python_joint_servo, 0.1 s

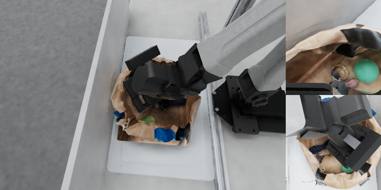R joints 11 89 34 -4 29 49, 310 4 30, 54 -40 -74, -69 -71 -13, 69. Camera 293 261 551, 3 -46 -89, -100 -8 1
arm.servo_j([0.190, 1.549, 0.594, -0.065, 0.514, 0.862])
arm.gripper.move(0.069)

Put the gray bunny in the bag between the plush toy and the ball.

arm.servo_j([0.190, 1.493, 0.628, -0.176, 0.503, 0.852])
